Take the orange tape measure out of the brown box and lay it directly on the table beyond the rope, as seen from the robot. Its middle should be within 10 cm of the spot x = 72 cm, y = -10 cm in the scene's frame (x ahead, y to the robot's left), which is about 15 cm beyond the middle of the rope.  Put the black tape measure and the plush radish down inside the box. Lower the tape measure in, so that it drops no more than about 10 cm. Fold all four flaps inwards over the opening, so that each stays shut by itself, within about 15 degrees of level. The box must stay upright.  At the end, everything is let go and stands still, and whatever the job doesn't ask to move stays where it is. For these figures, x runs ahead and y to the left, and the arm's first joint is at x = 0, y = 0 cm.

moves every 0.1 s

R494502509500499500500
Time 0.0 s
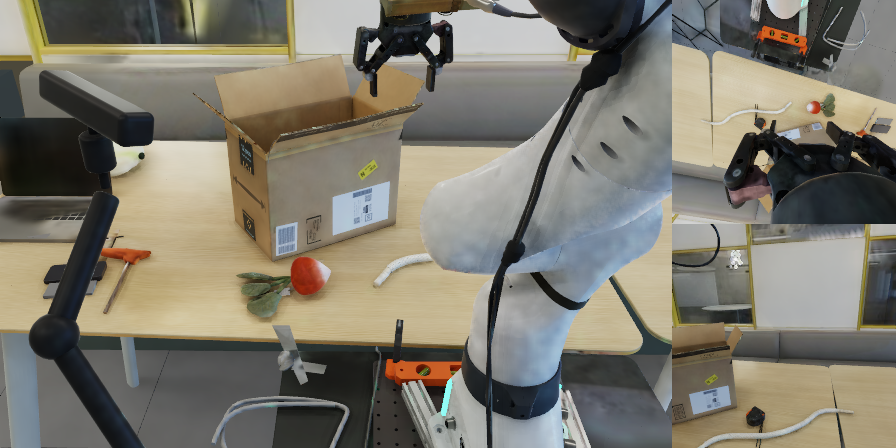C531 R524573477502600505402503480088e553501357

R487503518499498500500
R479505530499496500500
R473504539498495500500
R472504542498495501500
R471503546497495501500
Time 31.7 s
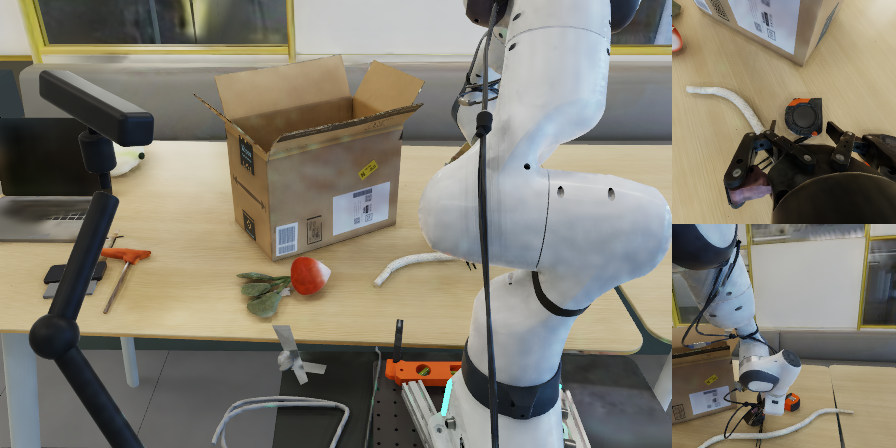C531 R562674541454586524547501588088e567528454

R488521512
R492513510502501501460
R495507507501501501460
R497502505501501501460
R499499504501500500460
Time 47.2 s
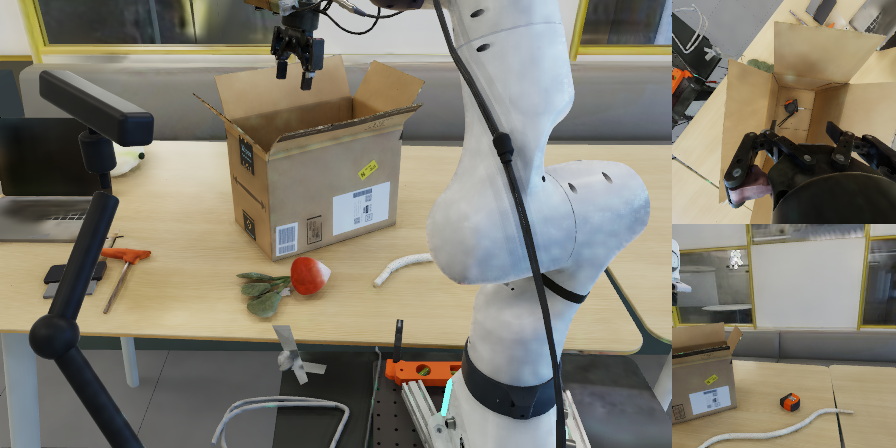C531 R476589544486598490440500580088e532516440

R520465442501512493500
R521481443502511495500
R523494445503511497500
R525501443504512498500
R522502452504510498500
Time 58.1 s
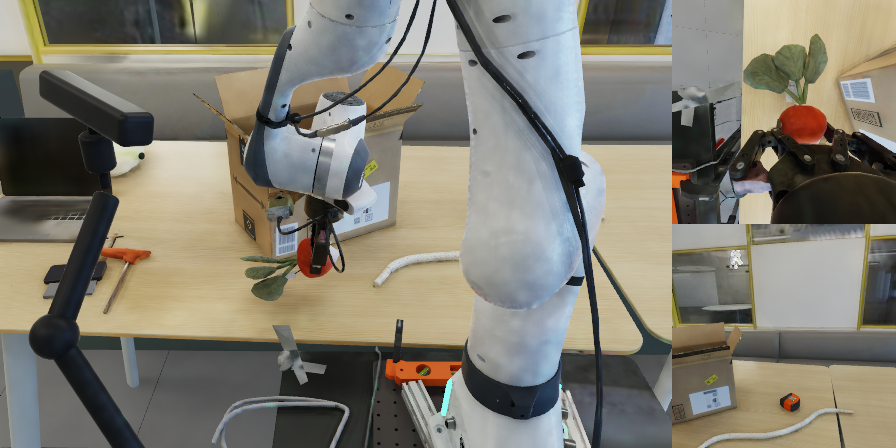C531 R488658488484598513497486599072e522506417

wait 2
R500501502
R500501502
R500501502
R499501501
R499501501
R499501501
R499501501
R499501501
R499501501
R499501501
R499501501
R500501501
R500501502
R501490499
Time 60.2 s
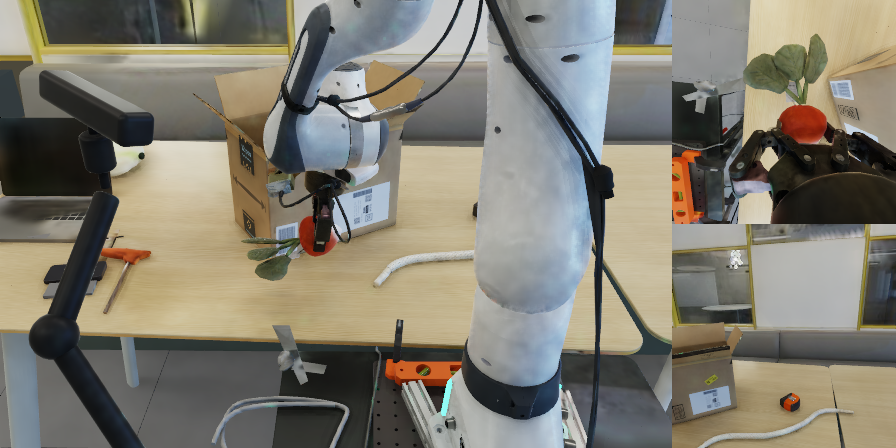C531 R490644488487599512493487599072e536500409

R507436469496497507490
R507435471497497508490
R508434473497497506490
R508428477497496505490
R507421480498495505490
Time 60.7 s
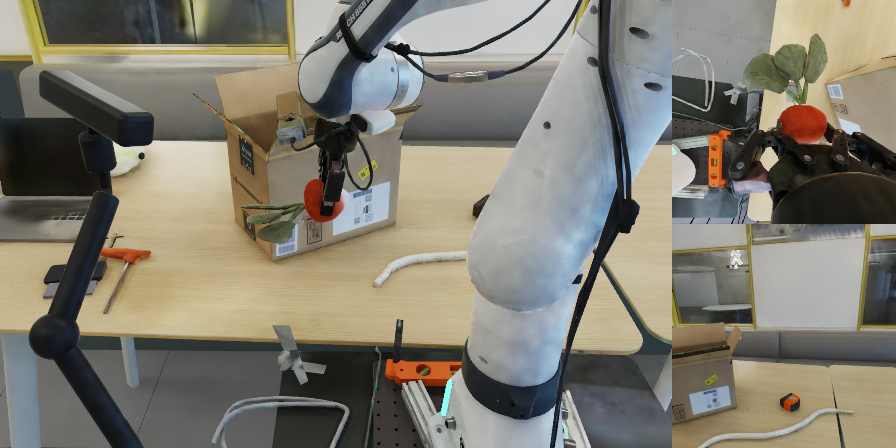C531 R493620481482598505489493599072e564496396

R506417490498494505490
R506416499498493504490
R504421516497492503490
R501427529497491501490
R497444539496491501490
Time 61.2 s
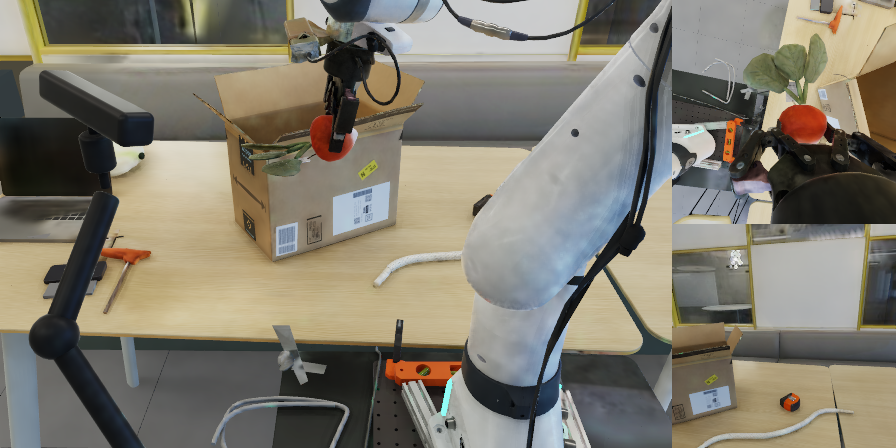C531 R496592484479598501483496598072e576498387

R492460543496491501490
R488473546495491500490
R487485535496493499490
R485490537497494499490
R483491541497494500490
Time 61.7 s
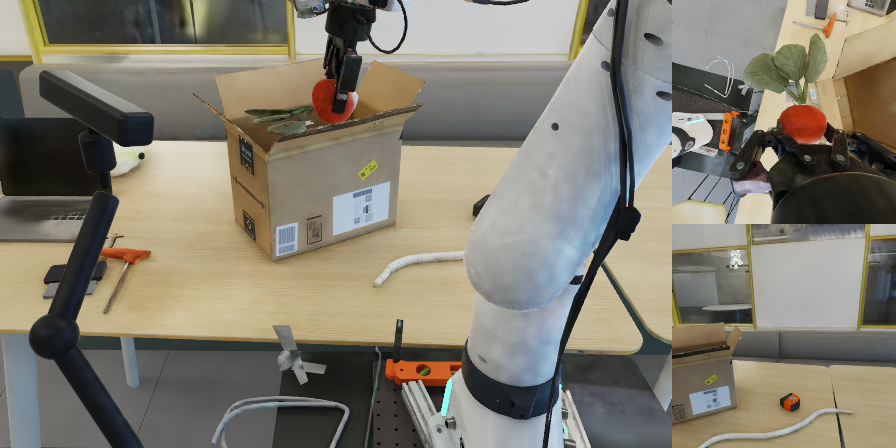C531 R496583497480598496478500598072e566496395

R484489547497494501490
R486491538498495501490
R485495540498496501490
R483498542499496501490
R483499548499496502490
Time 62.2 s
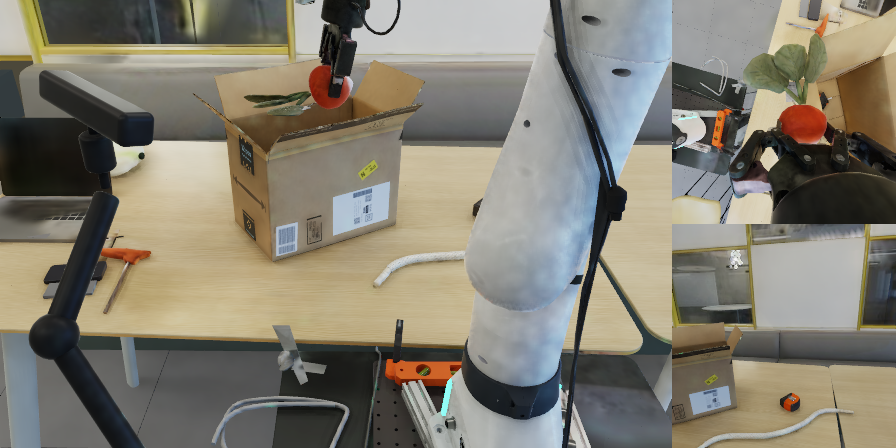C531 R494581511480598493476502597072e553496404

R485500539499496502490
R486505541499498501490
R486509544500499502490
R486511549
R488509539
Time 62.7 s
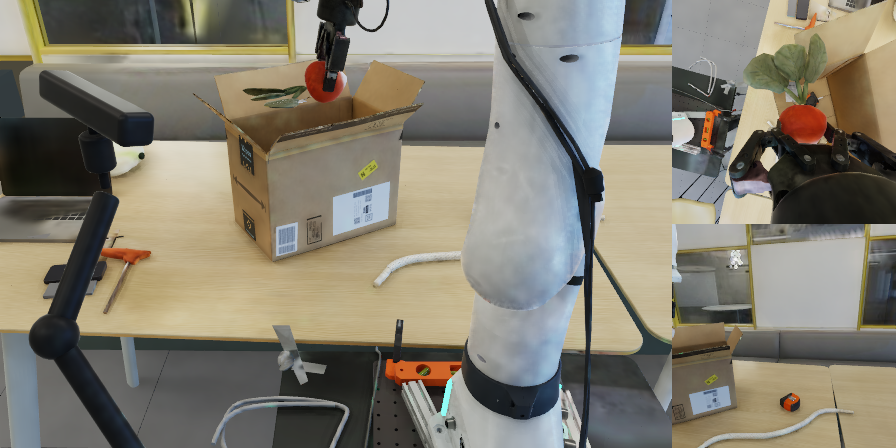C531 R492583525479598493478502597072e540500414

R488513540501500502490
R486517541501501503490
R485520545501502504490
R488516537501500503490
R487520538502500503490
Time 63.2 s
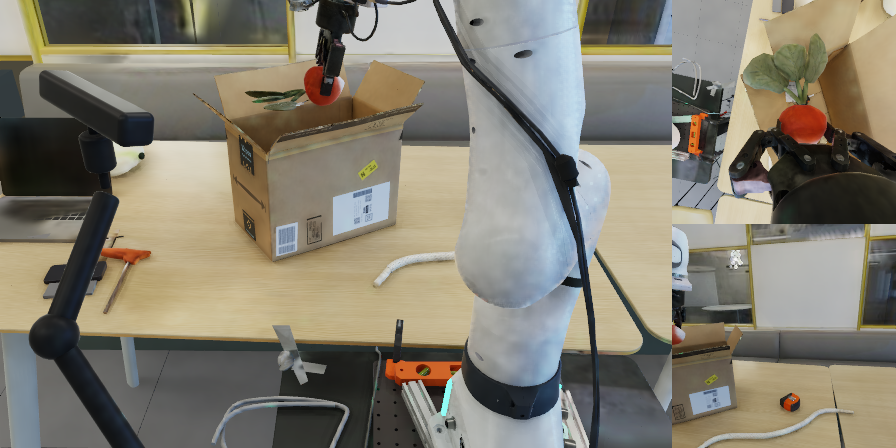C531 R491589537479598495482501598072e530506423

R485524539502500503490
R484527542502501504490
R486522535502500504490
R487527536502499504490
R487531536502498505490
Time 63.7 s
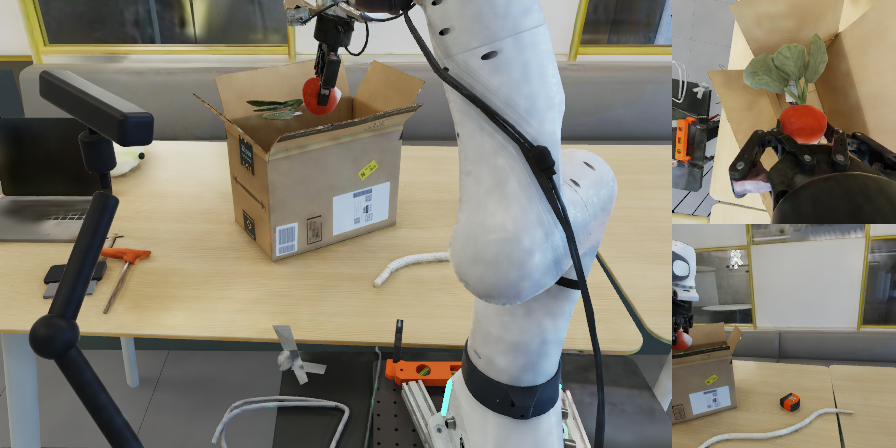C531 R489598546478597495485502599072e524513432

R486535539502498505490
R488528533502498505490
R489533530501497505490
R489536527500495505490
R489542527499494505490
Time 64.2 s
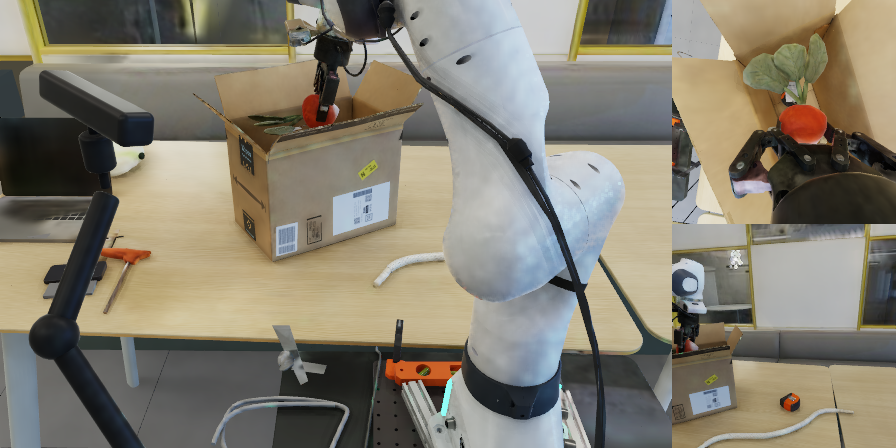C531 R488610554476597494484503599072e521522441

R490533523499495505490
R490536518498493505490
R491538513496491506490
R491543510495489506490
R492533510496491506490
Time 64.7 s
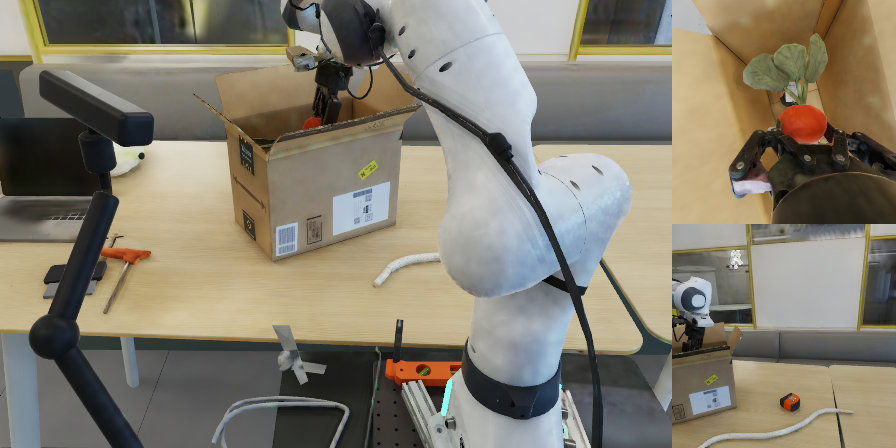C531 R488625557476596487477507597072e520532449

R492535509496491506490
R492537508495490506490
R491543507495489506490
R492533507496491506490
R492537508497492506490
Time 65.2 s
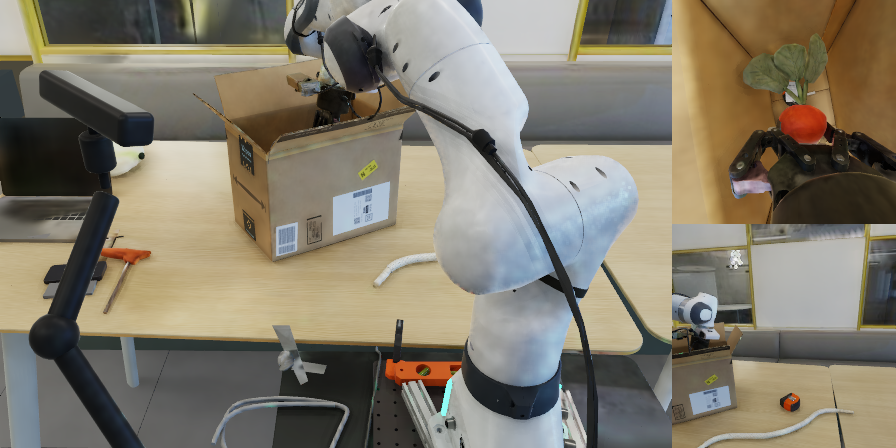C531 R489639558478595479468513594072e521543457

R491538507497493507490
R491540507497493507490
R491545507498494506490
R492546506499496506490
R492543506499497506490
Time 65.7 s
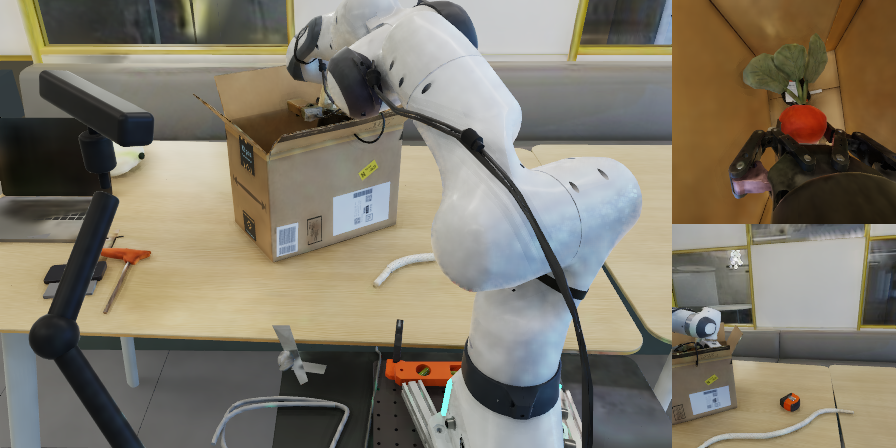C531 R489654558478594474463517591072e522554461

R492538506500497506490
R492533508501498506490
R492528508502498506490
R492523509502499506490
R492519509503499506490
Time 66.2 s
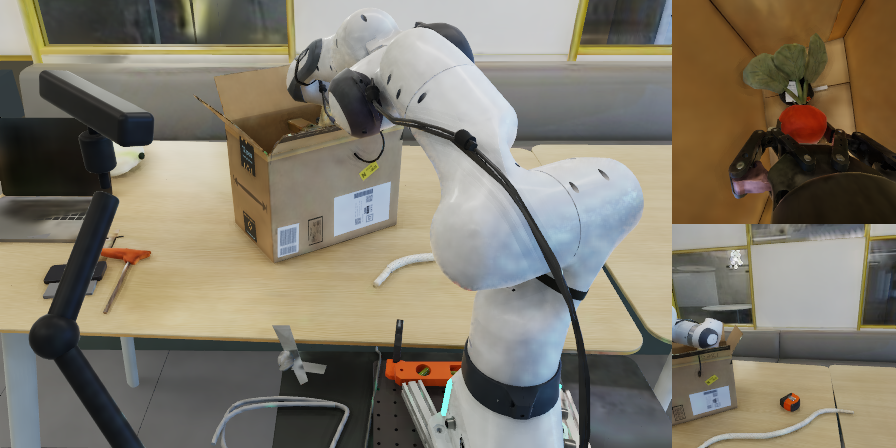C531 R489665557478594472462518591072e522561463

R492513509503499506490
R492511508502499506490
R492511508502499506490
R492512508502499506490
R492513508502500506490
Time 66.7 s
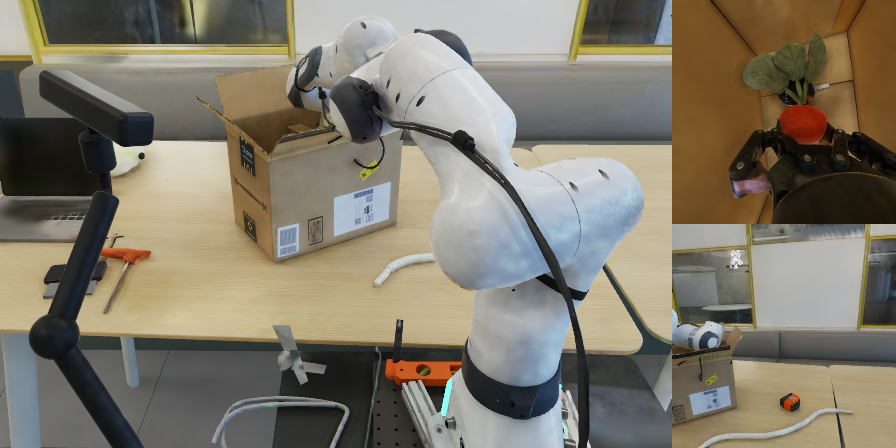C531 R489668557478594472461518590072e522563464

R492512508502500506490
R493511507502500506517
R493510507502500506517
R494510507502500505517
R493508507502500505510
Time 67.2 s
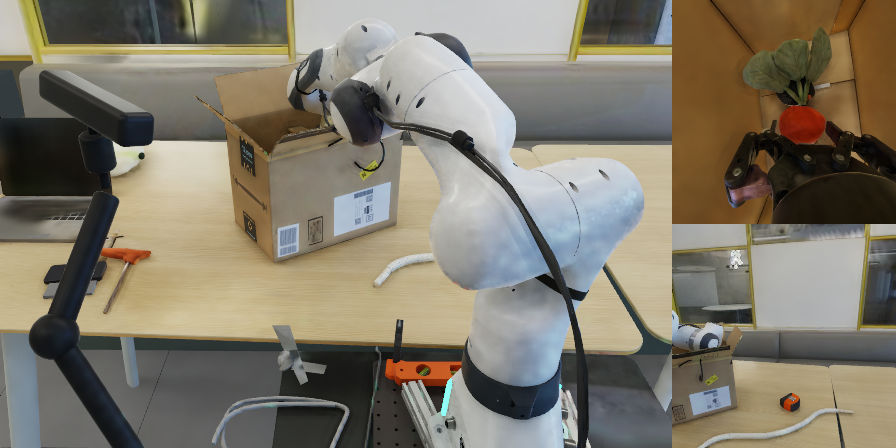C531 R489669557478593472461518590087e523565464

R492506508503500506500
R494504507502500505500
R496502504501500504500
R498500503
R498500501
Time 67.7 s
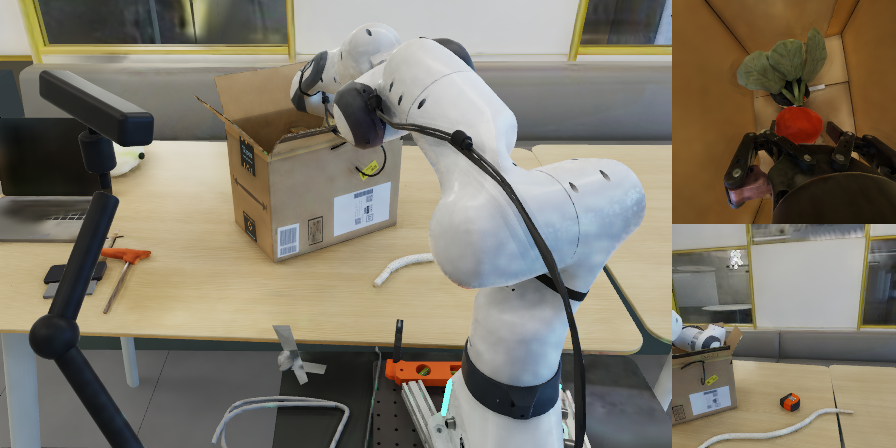C531 R487671559473593474461514591088e524566465

R499500500
hold
hold
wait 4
R500488499
R500476499
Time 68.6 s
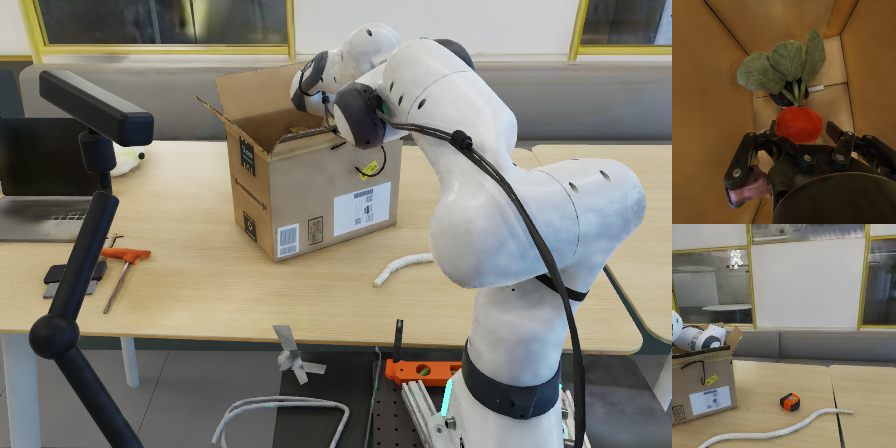C531 R487670560473593474460514591088e524566465

R500458499
R501442497
R504431494499500497500
R507427490499500496500
R509425486501500492500
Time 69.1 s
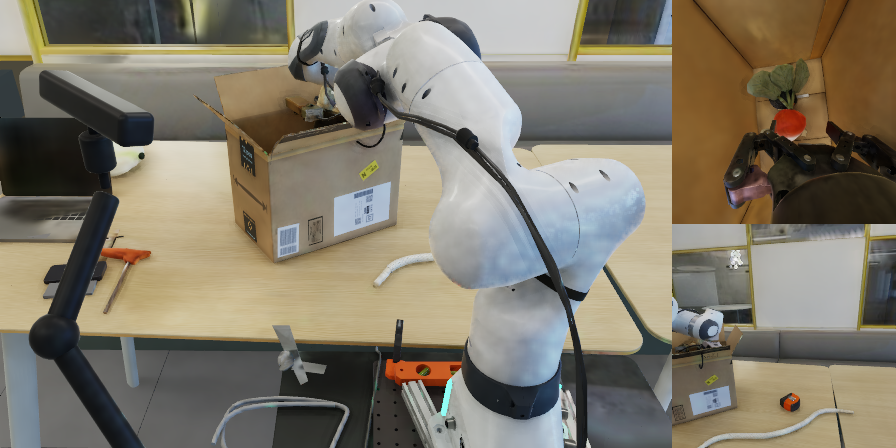C531 R485651564472594478459509591088e524557463

R509425484503500490500
R514425484505499487500
R519425484507498486500
R529427487508497487500
R536429489508496487500
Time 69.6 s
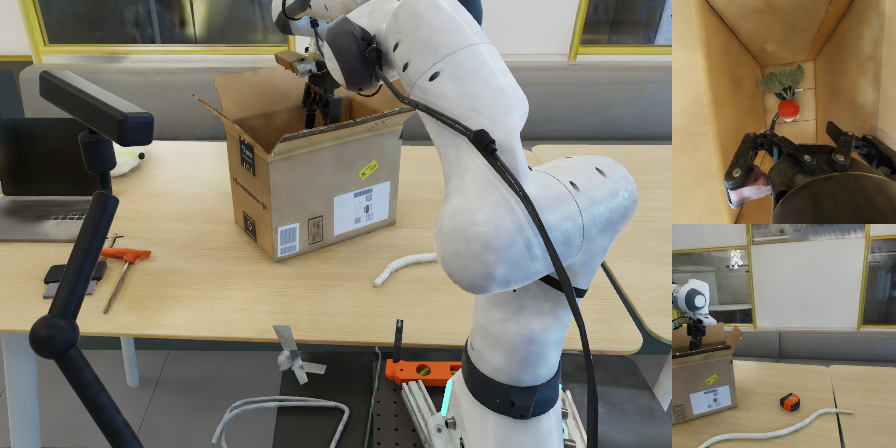C531 R488623565486598489455504589088e521540455

R541433492508495488500
R543436494508494489500
R538447493507494491500
R533456492505494492500
R523474490503496495500
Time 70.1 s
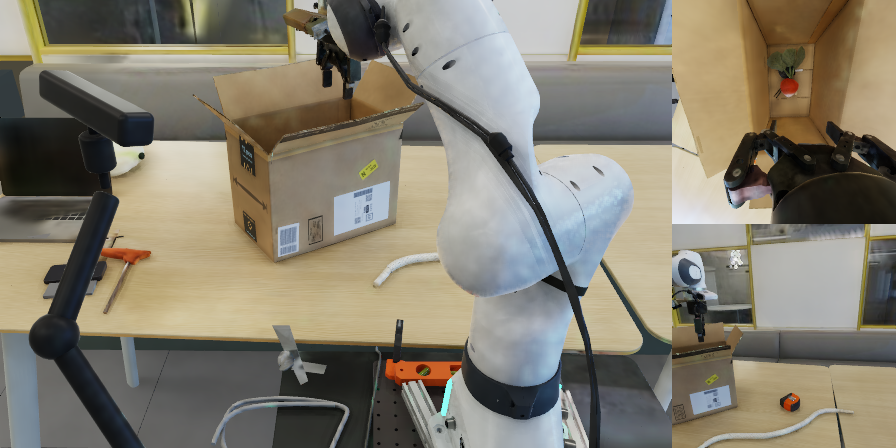C531 R499601567498600500450499586088e523529448

R515488489501497497500
R511498489
R509501490
R509500491
R508498491
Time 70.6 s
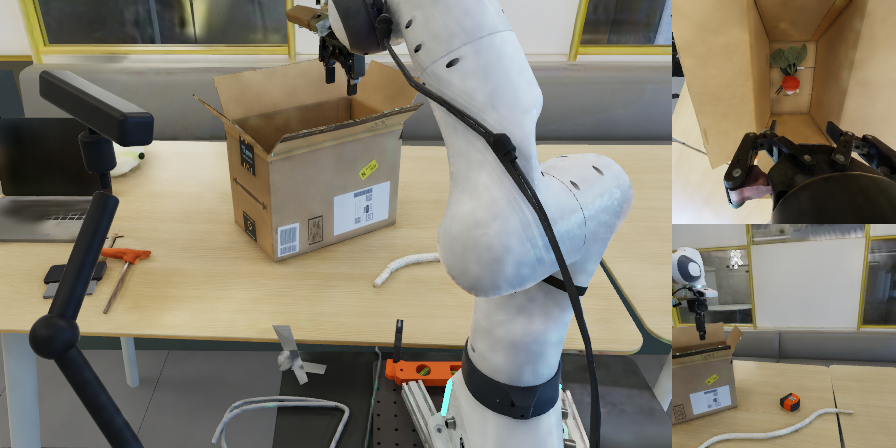C531 R501600566499600501448499585088e523527447

R507497492
R505498493
R503499496
R501501498
hold
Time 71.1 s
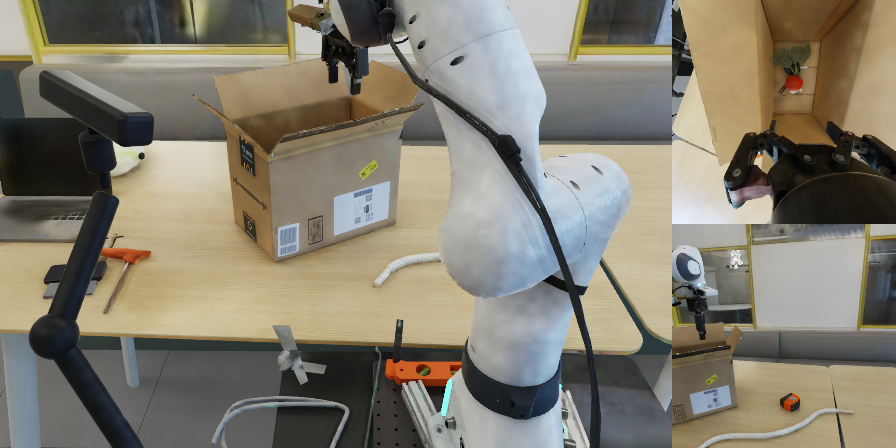C531 R503599564500600500448500585088e523524445

hold
hold
R500500502
R500500502
R500500502
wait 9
R510494509502500500500
R520487516504500500500
R530482522506499500500
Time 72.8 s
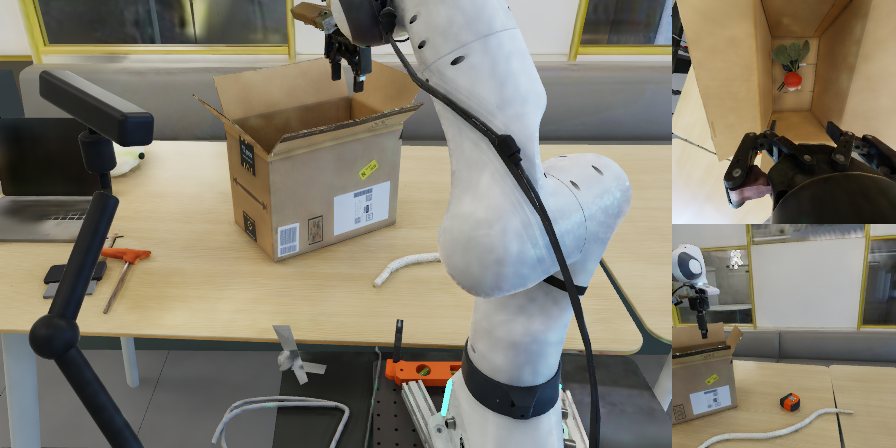C531 R506597567500600503448498585088e524524445

R535479524507499501500
R536478524508499501500
R524484515505499501500
R523483514505498502500
R524482516506498502500
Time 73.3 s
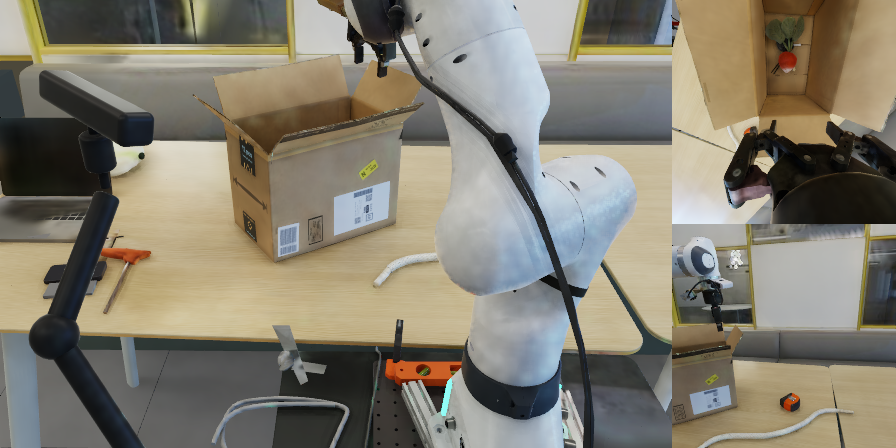C531 R518591575501599512447490584088e528524447

R530479520507498502500
R523484513505499502500
R524488514505499502500
R526491517505499502500
R530492521506499502500
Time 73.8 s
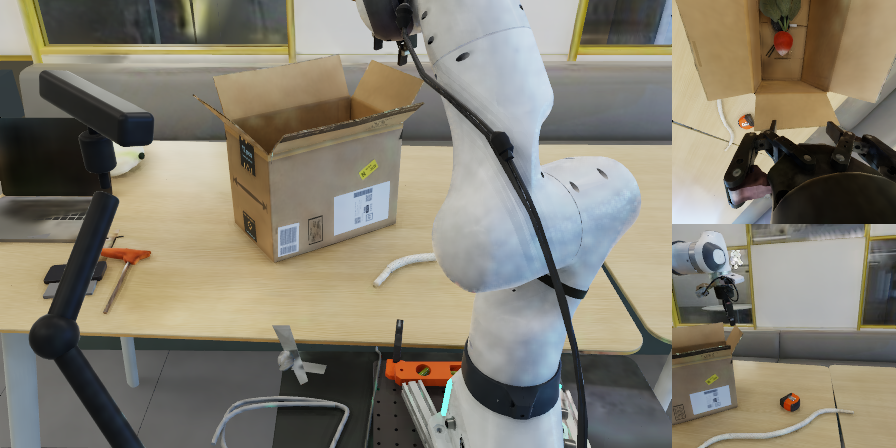C531 R530586582502598520446484583088e532524448

R531506522505499502500
R528520522505499503500
R517524517504499503500
R505535510502499503500
R496542503500499503500
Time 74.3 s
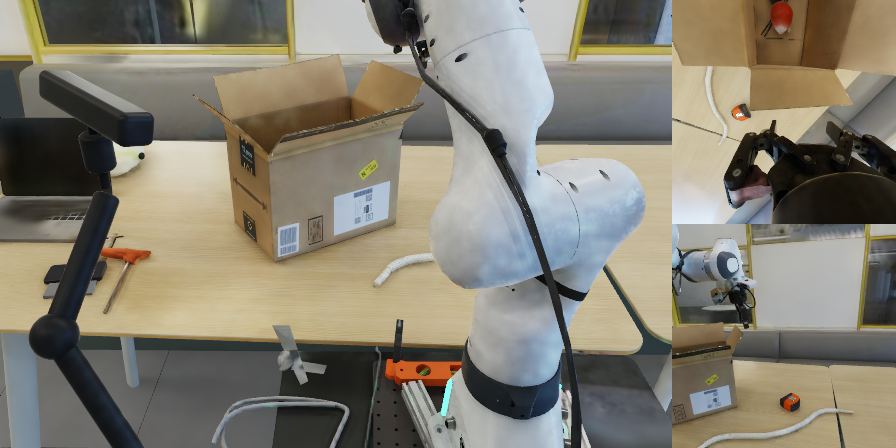C531 R540592589502597525446480582088e535526451

R492533499500499503500
R480521489497499503500
R468509480495499504500
R466502478495500504500
R461500471492501504500
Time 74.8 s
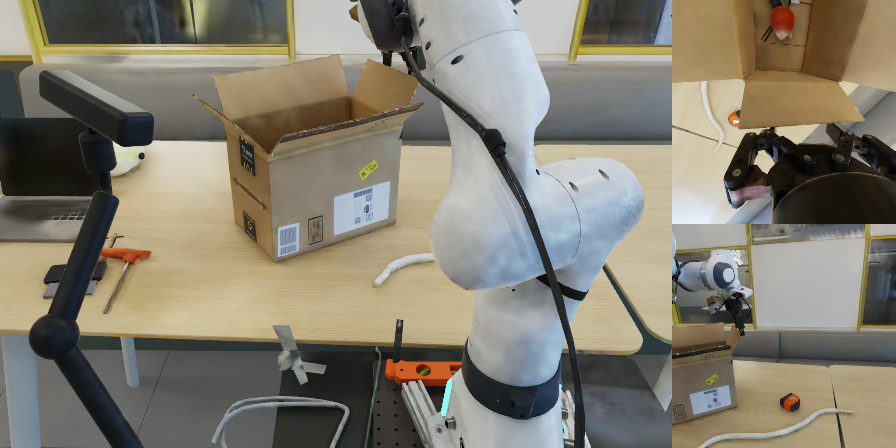C531 R533599588502597523444482581088e532528452

R459499465490502504500
R464498465490502503500
R464503464490502502500
R463508464489502502500
R468510466490502501500
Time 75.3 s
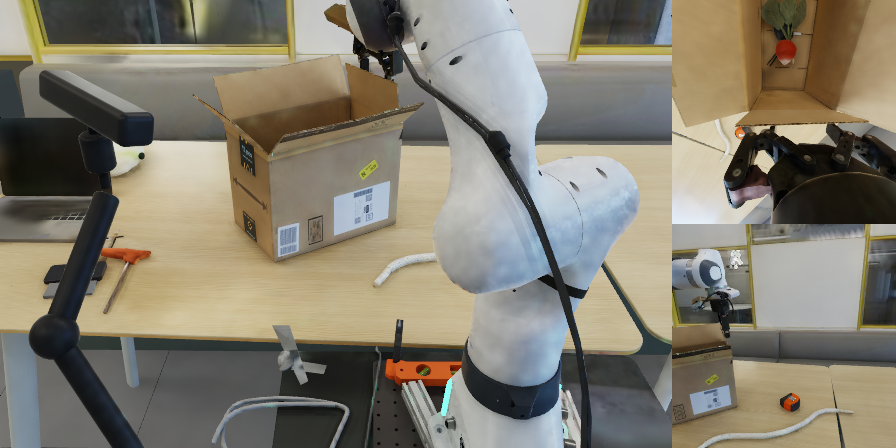C531 R520600579500599513444489582088e528527450

R471519469490502501500
R474528471490503500500
R480528475491503500500
R486536480492503500500
R490541483492502500500
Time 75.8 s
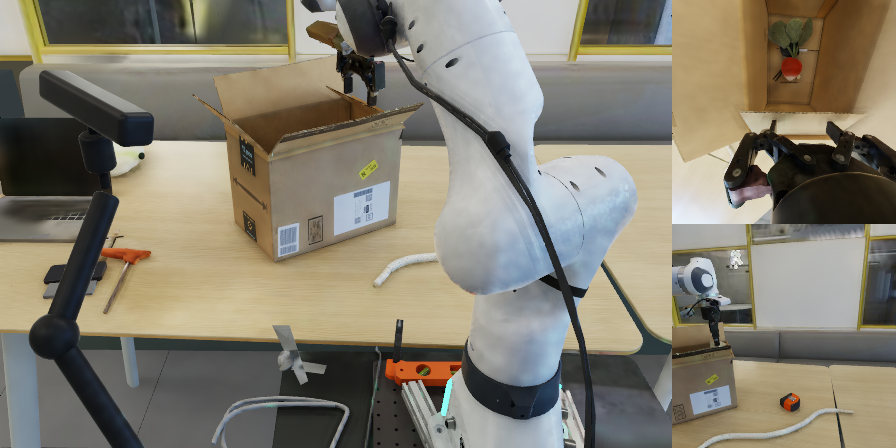C531 R511609573501600505444496583088e525529450

R494538486494502500500
R496534489495503500500
R496527492497503501500
R496523495499503502500
R488505491499503502500
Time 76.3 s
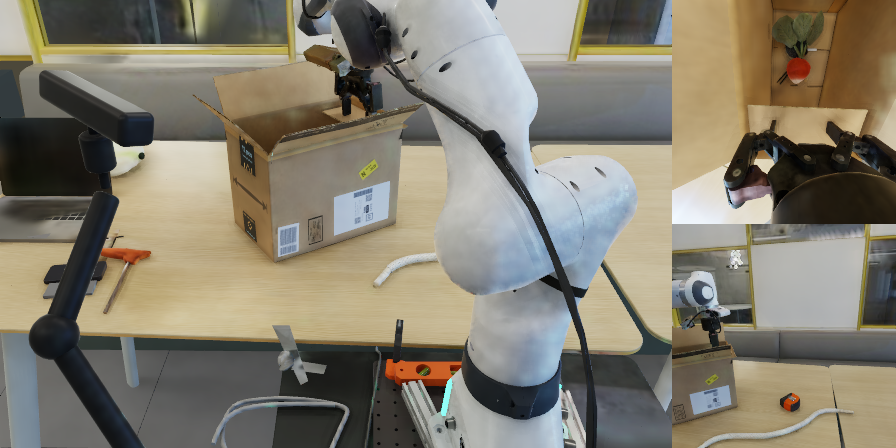C531 R511620571503600501444501583088e523533452

R481488486499503503500
R465474477499503503500
R452460469499502503500
R449460464498502502500
R452467460497502501500
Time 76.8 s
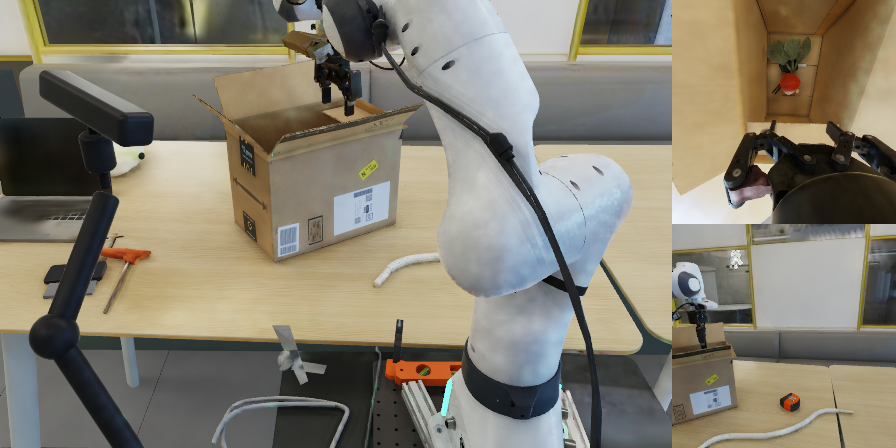C531 R497610567501600503444498583088e521529448

R458476460497503501500
R474487467497503501500
R475490468496503501500
R474489467496503501500
R468486465496502501500
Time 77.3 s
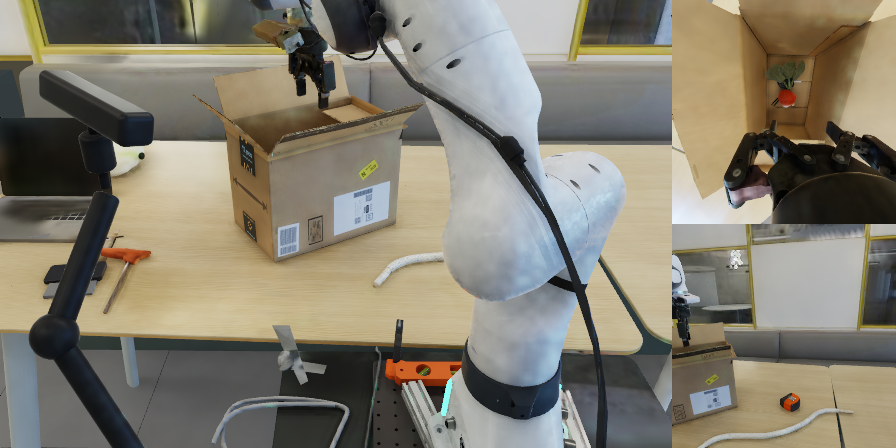C531 R484605560501600503444498583088e518526442

R474488468497502501500
R472487467497502501500
R470486466497503501500
R466485464496503501500
R474488468496502501500
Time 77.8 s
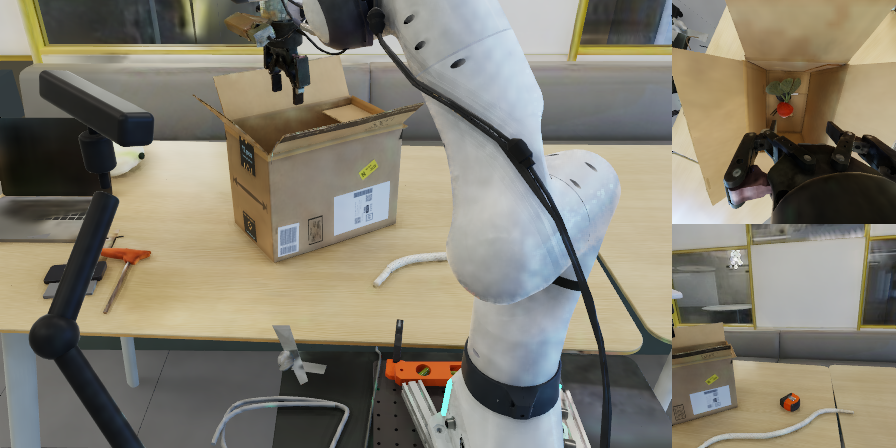C531 R471600553500600503444497583088e515523438

R473487468497502500500
R472486469497502500500
R467484467497502500500
R474486472497502500500
R472485472497502500500
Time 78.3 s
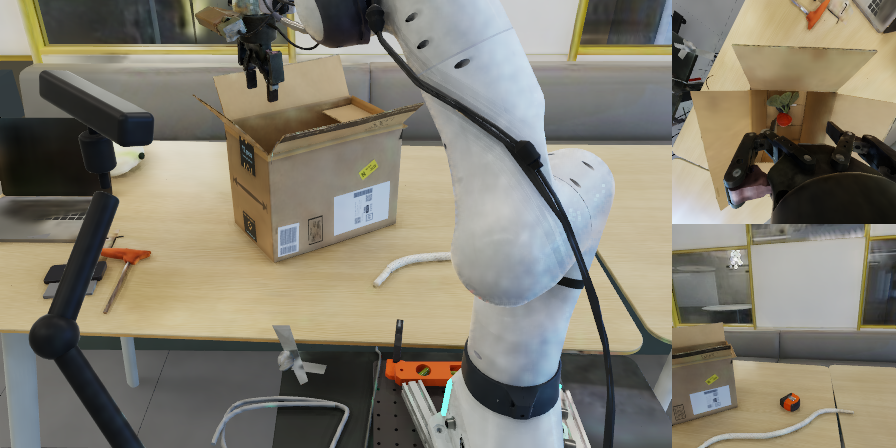C531 R459596545500600503444497583088e513522435

R471484472497503500500
R466483470497503500500
R473486475498502500500
R472488474498502500500
R470490473498502499500
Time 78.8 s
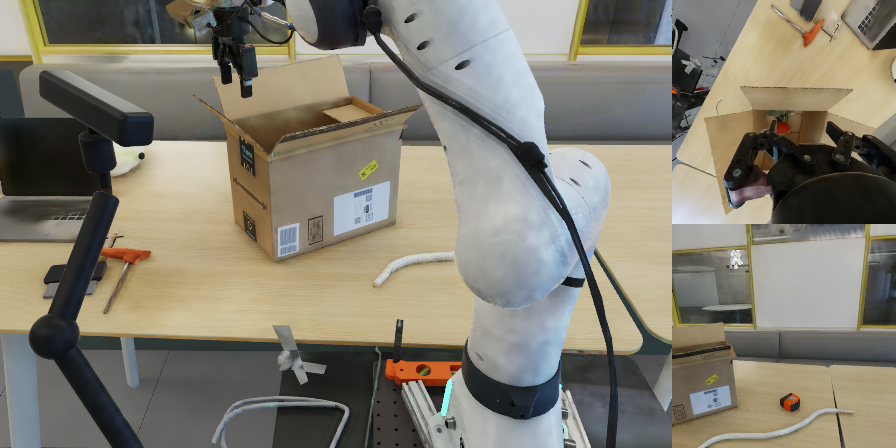C531 R447591539499600503444497583088e510522432

R466490470497502499500
R473491475497502499500
R472500476498503499500
R471509476498503499500
R470515476498502499500
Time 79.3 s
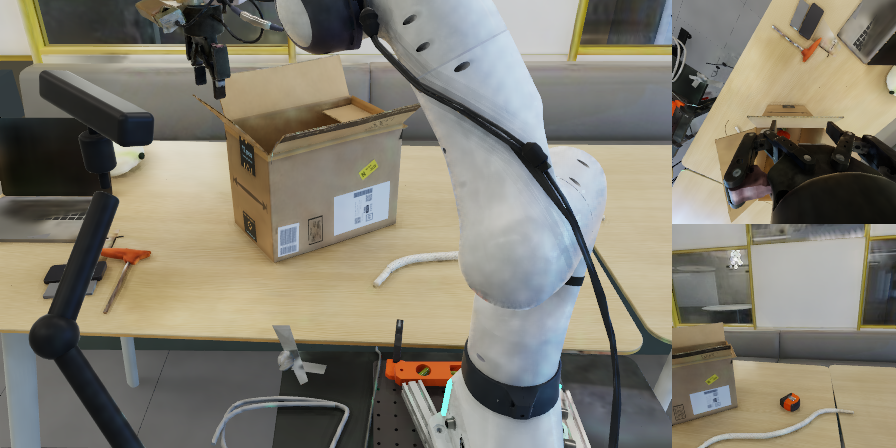C531 R436590530499600502444497583088e507523430

R476527481
R484537488
R492533494
R509528502
R521520509
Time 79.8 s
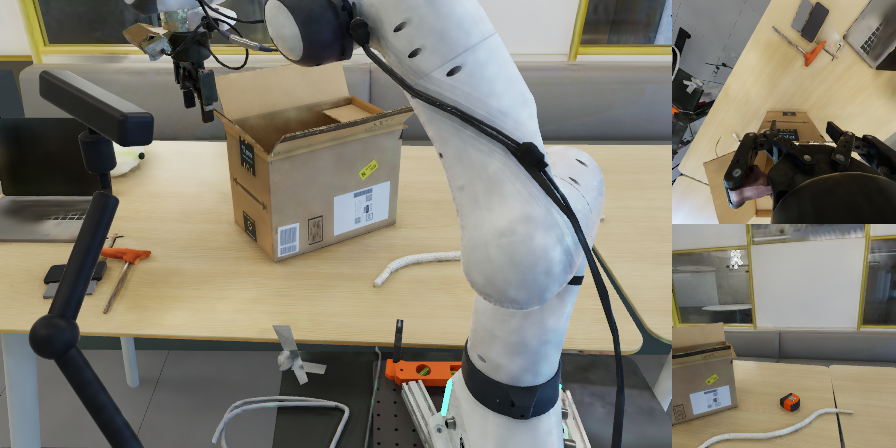C531 R432601528500600502444498583088e504526430

R532507514
R539497518
R537491516
R539492514
R539495513498500500500
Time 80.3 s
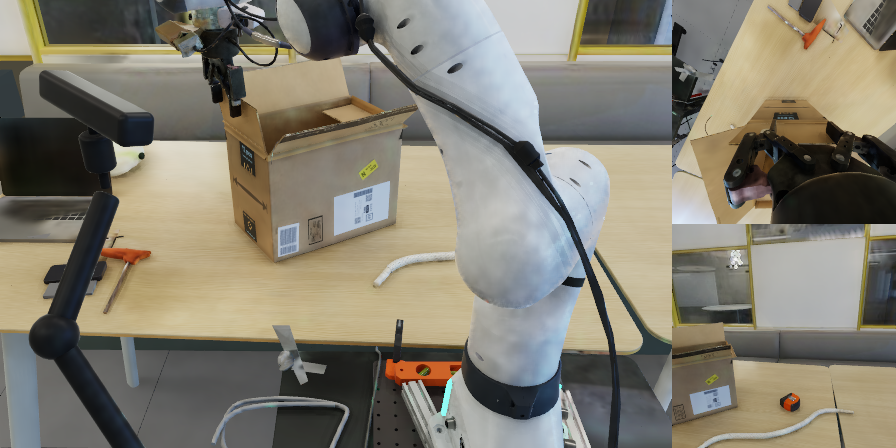C531 R444601538500600503446498584088e508525434

R536498510
R536507510
R536515509497499500500
R532517507497499500500
R525525505
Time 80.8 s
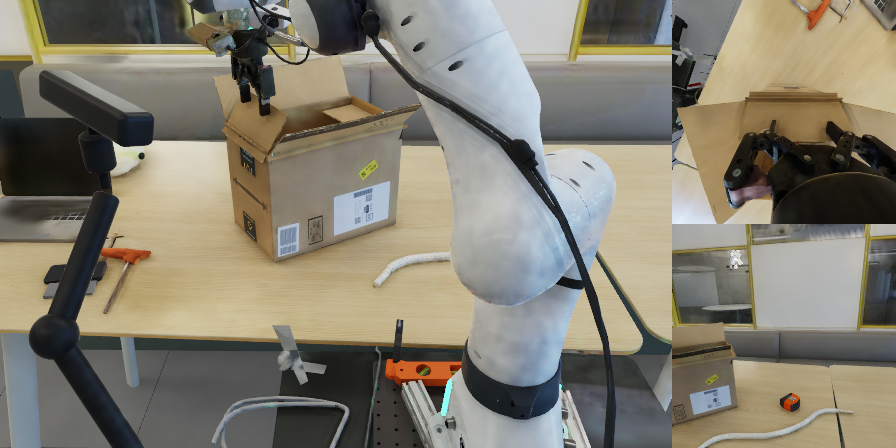C531 R458604545502600502446499584088e511525437

R517530503
R510533500
R505527497
R501524496e504500503
R499520495498500503500e505499503
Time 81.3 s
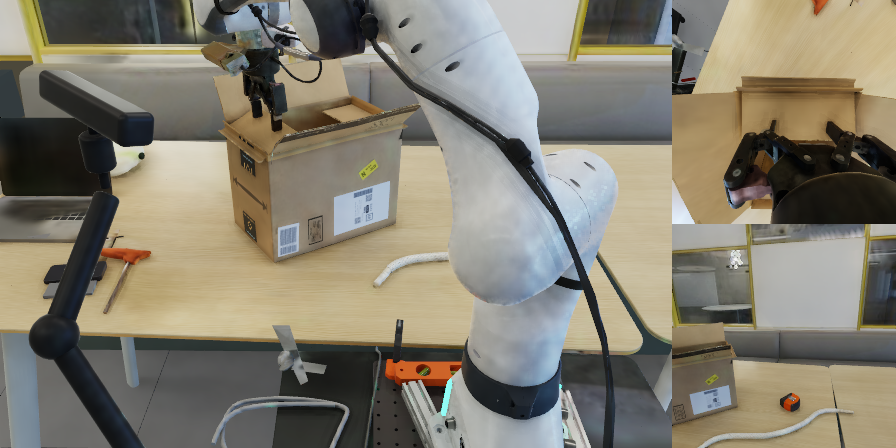C531 R462613547503600502446500584088e511526438

R500518494498500503500
R501516495
R500511494
R499510494
R499511494
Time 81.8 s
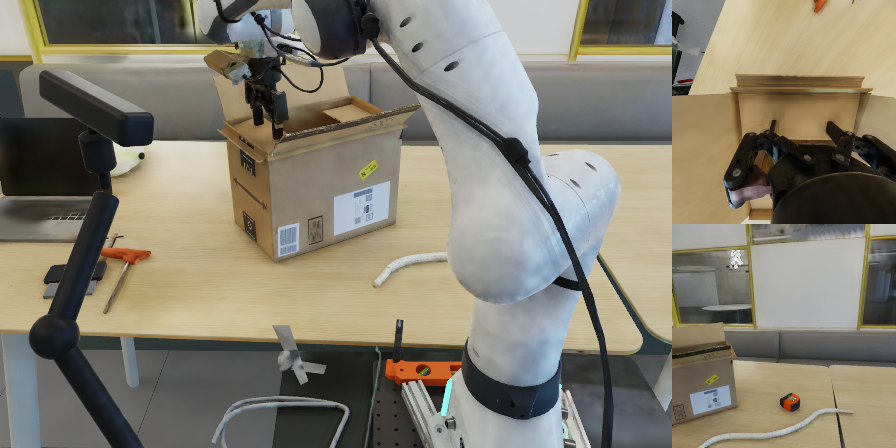C531 R462617547502600501446500584088e512527439

R499512494
R499514494
R499512494
R499509494
R499505494
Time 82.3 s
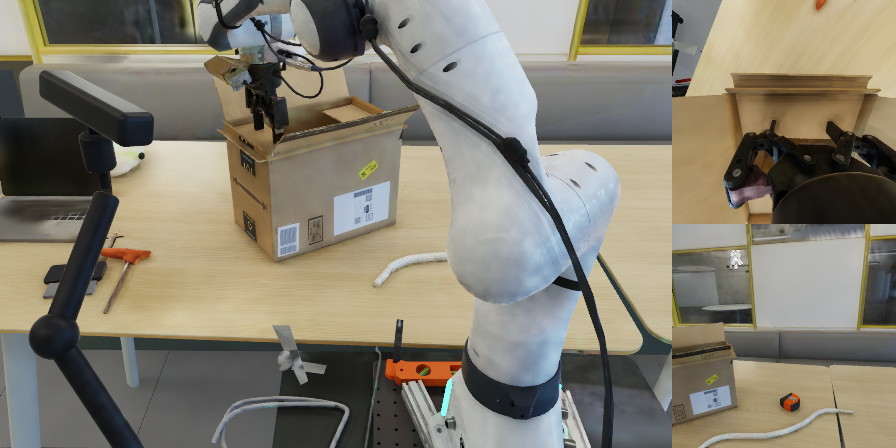C531 R462620547502600501446500584088e511528440

R499505494
R499505494
R499505494
R499505494
R499505494
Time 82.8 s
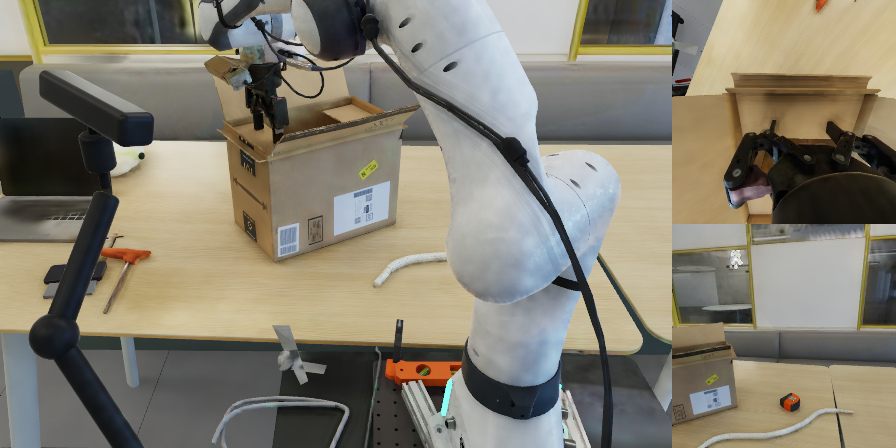C531 R462620547501600501446500584088e512527440

R499505494
R499490497
R499476501
R499456513503500503500
R499438525507500505500
R500429535511500507500
R501428542515500509500
